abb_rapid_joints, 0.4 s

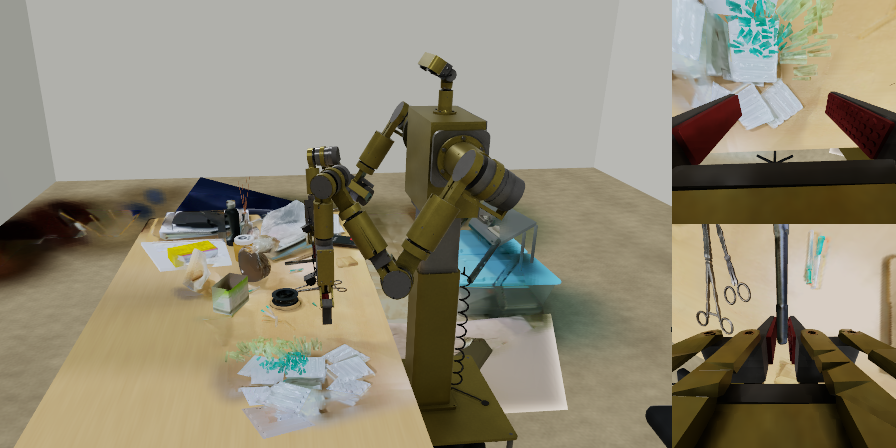R joints -59 90 -147 106 38 -106 -127, 385 -113 49, -3 27 -96, 33 -90 -27, 12. L joints -122 -85 108 -116 -25 144 -32, 406 426 117, -2 0 -100, -2 -100 0, 83. Camera 527 1774 862, -10 -93 -34, -99 11 0
T_ROB_R: MoveAbsJ [-58.8,89.8,-147.0,106.3,37.9,-106.2,-127.4], vmax, fine, tool0;
T_ROB_R: g_MoveTo 11.9;
T_ROB_L: MoveAbsJ [-121.5,-84.6,108.1,-116.1,-24.6,143.6,-31.9], vmax, fine, tool0;
T_ROB_L: g_MoveTo 83.0;

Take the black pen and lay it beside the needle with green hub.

T_ROB_R: MoveAbsJ [-59.6,101.2,-150.7,102.7,36.0,-97.3,-107.7], vmax, fine, tool0;
T_ROB_R: g_MoveTo 10.4;
T_ROB_L: MoveAbsJ [-121.5,-84.3,107.8,-116.2,-24.7,143.5,-31.6], vmax, fine, tool0;
